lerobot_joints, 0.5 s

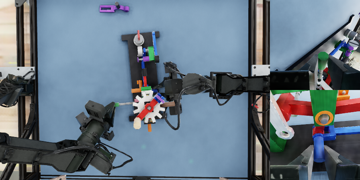R joints -2 107 28 48 -9 2, -13 -54 36, -14 85 -50, 99 10 -10, 14. L joints -33 113 67 -44 -52 156, -69 103 73, 66 -43 -62, 70 6 71, 14. Camera 4 2 697, -2 3 -100, 0 -100 -3
{"right_j1.pos": -2.0, "right_j2.pos": 107.0, "right_j3.pos": 28.0, "right_j4.pos": 47.7, "right_j5.pos": -8.9, "right_j6.pos": 2.4, "right_grip.pos": 17, "left_j1.pos": -32.8, "left_j2.pos": 112.6, "left_j3.pos": 66.6, "left_j4.pos": -43.7, "left_j5.pos": -52.0, "left_j6.pos": 155.7, "left_grip.pos": 17}

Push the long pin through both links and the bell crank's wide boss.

{"right_j1.pos": -3.6, "right_j2.pos": 107.2, "right_j3.pos": 28.3, "right_j4.pos": 47.4, "right_j5.pos": -10.3, "right_j6.pos": 1.3, "right_grip.pos": 0, "left_j1.pos": -32.8, "left_j2.pos": 112.6, "left_j3.pos": 66.6, "left_j4.pos": -43.7, "left_j5.pos": -52.0, "left_j6.pos": 155.7, "left_grip.pos": 0}
